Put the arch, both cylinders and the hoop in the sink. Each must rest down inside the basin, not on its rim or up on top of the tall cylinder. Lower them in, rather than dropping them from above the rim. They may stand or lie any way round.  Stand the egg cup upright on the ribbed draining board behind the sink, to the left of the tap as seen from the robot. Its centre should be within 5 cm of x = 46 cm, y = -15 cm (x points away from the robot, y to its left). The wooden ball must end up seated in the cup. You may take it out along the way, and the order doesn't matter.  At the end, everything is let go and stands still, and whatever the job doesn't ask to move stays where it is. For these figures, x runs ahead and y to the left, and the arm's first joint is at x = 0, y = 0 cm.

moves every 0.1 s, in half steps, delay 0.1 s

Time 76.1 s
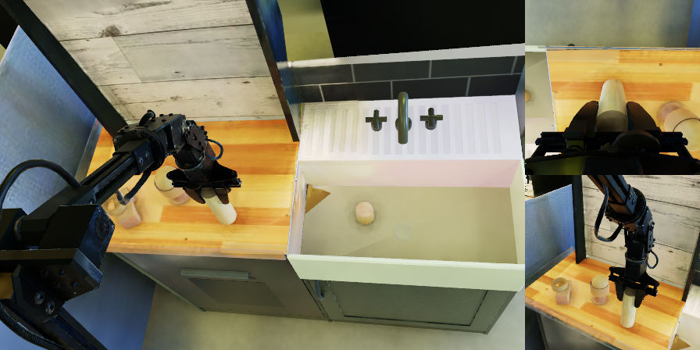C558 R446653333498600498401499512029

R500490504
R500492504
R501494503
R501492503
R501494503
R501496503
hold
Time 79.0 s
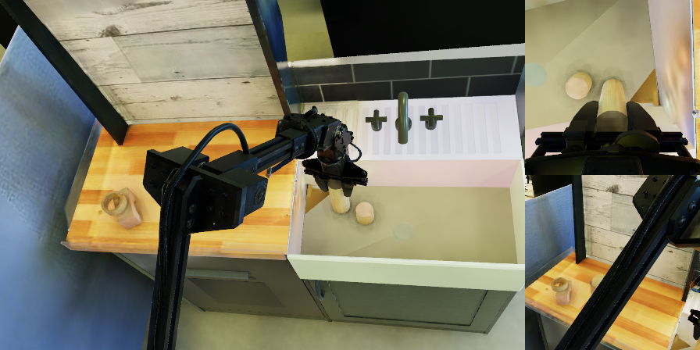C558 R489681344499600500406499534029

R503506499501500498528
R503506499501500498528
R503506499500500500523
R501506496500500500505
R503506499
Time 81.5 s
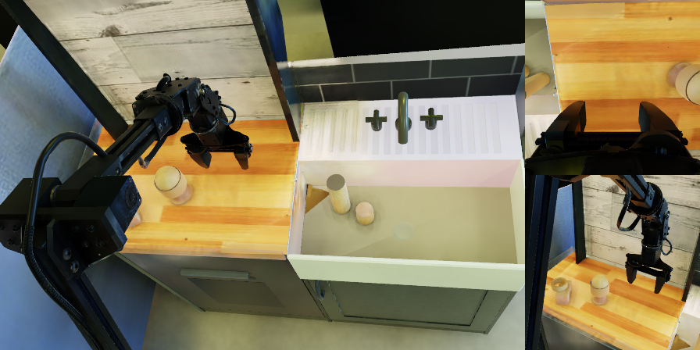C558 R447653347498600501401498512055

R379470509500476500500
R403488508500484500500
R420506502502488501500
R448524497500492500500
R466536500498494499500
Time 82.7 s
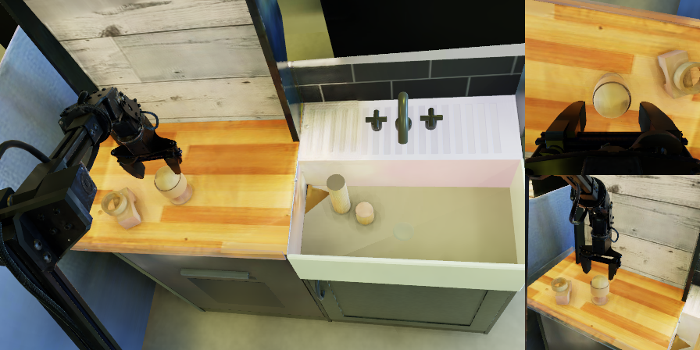C558 R423654347498600499400498499055

hold
hold
hold
R503522499
R508544497
R509558493
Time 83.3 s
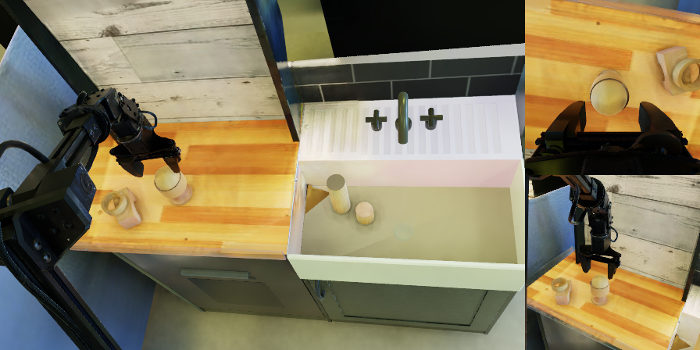C558 R422655349498600502400498498055

R511562489
R506542490
R505522491
R505510493
R504506495
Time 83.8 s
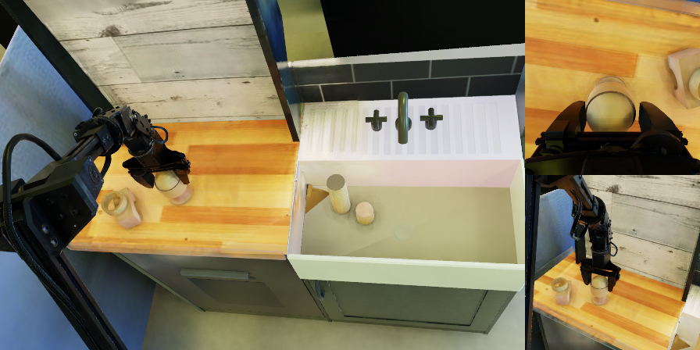C558 R422664348498600501400498499055

R504506495500500500460
R502506494498500499460
R504504495498500499460
R502504494498500499460
R502504494498500499460
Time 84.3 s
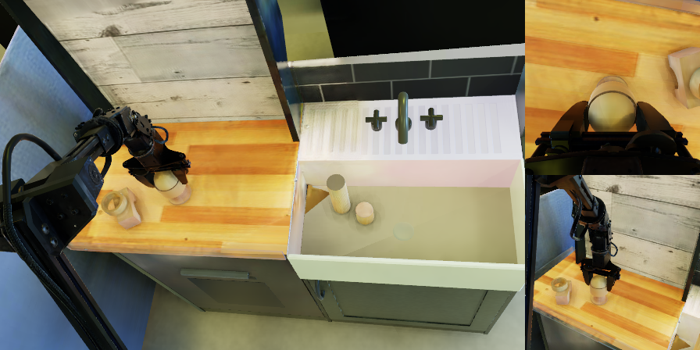C558 R422664348498600502400498499048

R501486496
R501468498
R501456498
R500446504
R499458508
R498476506
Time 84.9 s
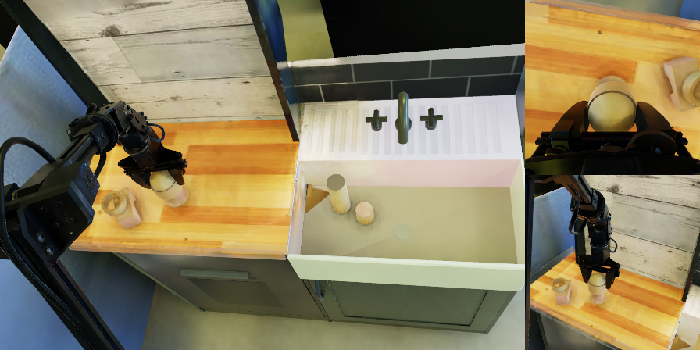C558 R423660346499600498400499498048

R500486506
R500488506
R500488506
R500488506
R500490506
R499494504
hold
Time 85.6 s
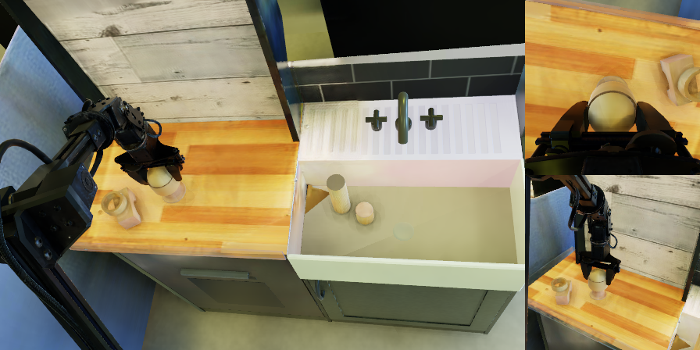C558 R423658346498600499400498498048

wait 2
R508482497
R514464490
R540452490502502501490
R568452490502506501490
R602468485500514500490
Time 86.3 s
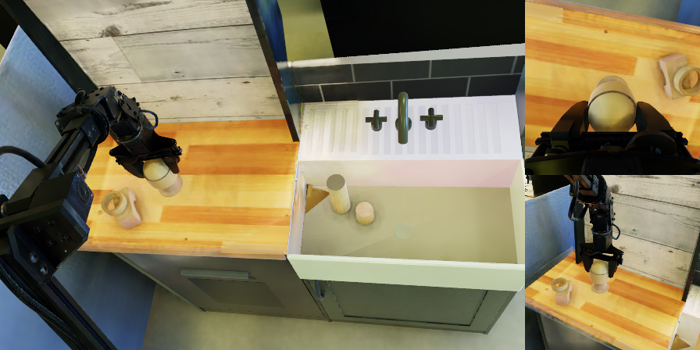C558 R426650346498600501400498497048

R620480482500520500490
R627494480500526500490
R630502479499528502490
R630508484499528502490
R631512488500530500490
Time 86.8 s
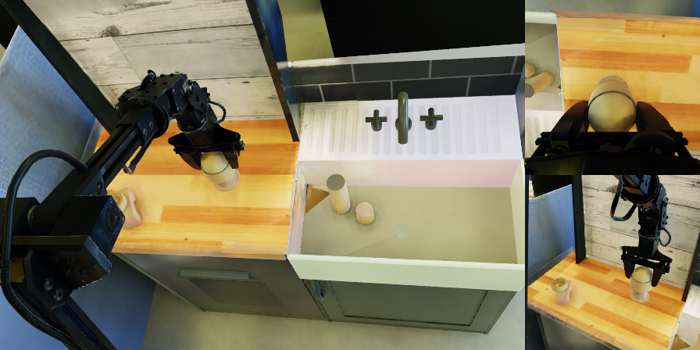C558 R452647342499600501401498510048

R630518496499532502490
R628520502499530502490
R617522519497528501490
R606524530497526503490
R578528553499522504490
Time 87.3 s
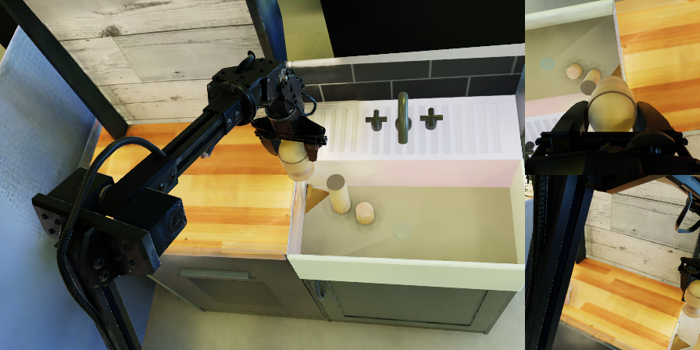C558 R480648345499600502405499530048

R558530567497518503490
R535536577497514503490
R522540577497512501490
R508550563497506501490
R500554549
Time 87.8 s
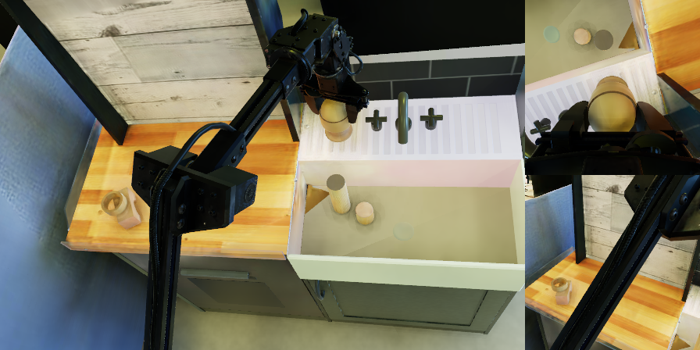C558 R493652362499600503410498543048

R494558528
R492558514
R493544506
R499528504
R499518504
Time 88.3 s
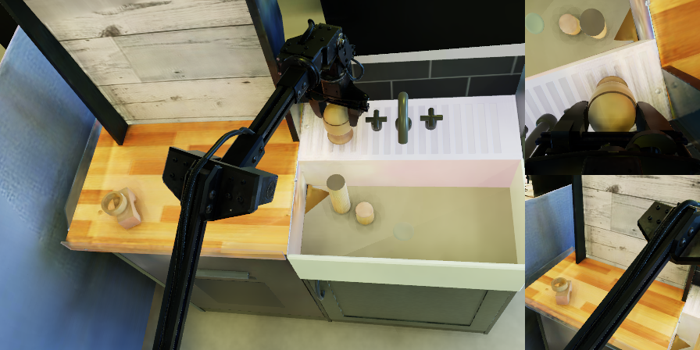C558 R493663366498600500410498543048

R499512504
R497510503
R499508504
R499508502500502500514
R497508501500502500509
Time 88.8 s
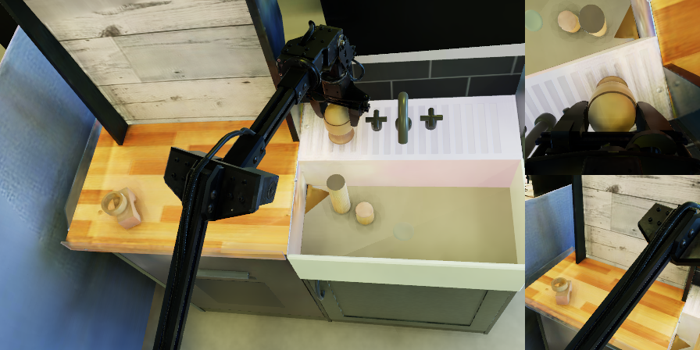C558 R493663367498600501410498543048

R497506501500500500507
R497504503
R498506499
R497504501
R497504501
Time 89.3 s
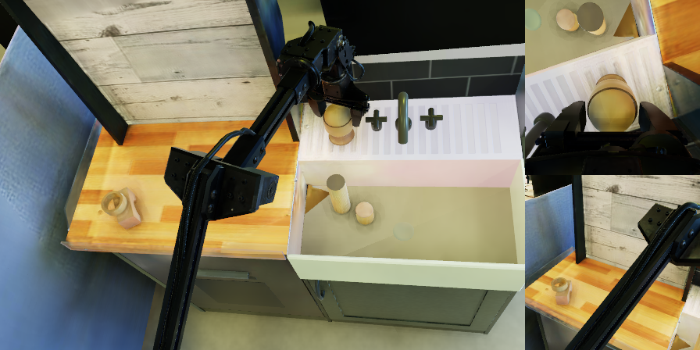C558 R493664367498600502410498543055

hold
hold
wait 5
R506470496
R513438494
R506430483
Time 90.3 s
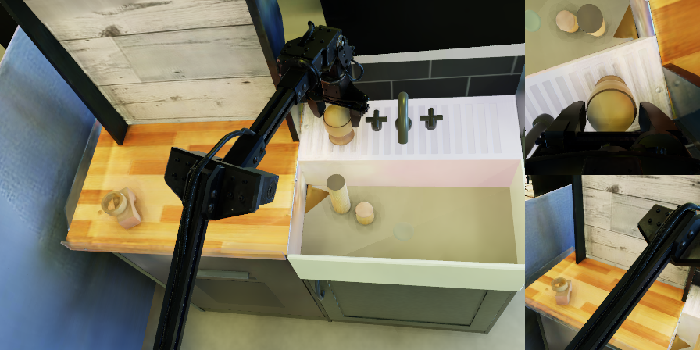C558 R493663367497600500410498543055

R501426475
R488442436503496499500
R479464404502490501500
R463478400502488501500
R457484411503490499500
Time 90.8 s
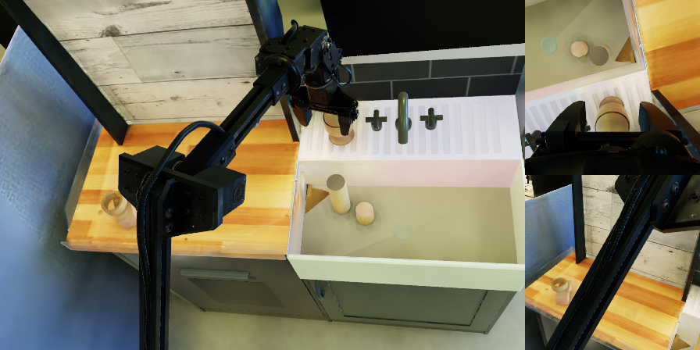C558 R488653354498600499408498538055

R415490436503484499500
R377496453502478501500
R354496472504470500500
R341496484504466500500
R341498491502464501500
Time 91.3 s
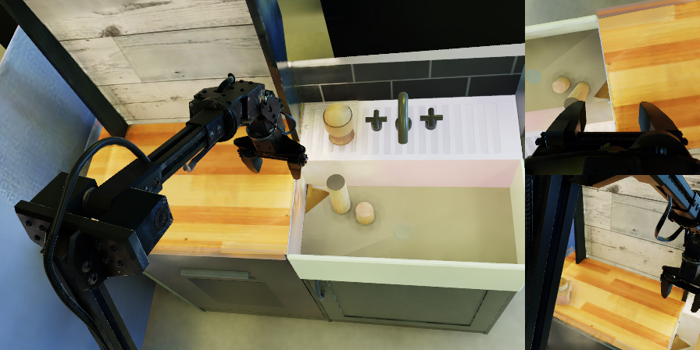C558 R466653340499600500403499525055

R341498497502464501500
R339502501502464501500
R339504501501464503500
R340506503499466502500
R341508506500468500500
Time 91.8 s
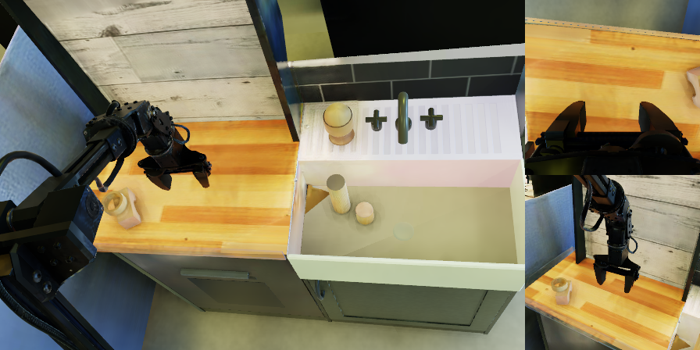C558 R432653340499600500400499502055

R355516504500474500500
R368520497498478499500
R397524495496484499500
R419526495496488499500
R446534495498492499500
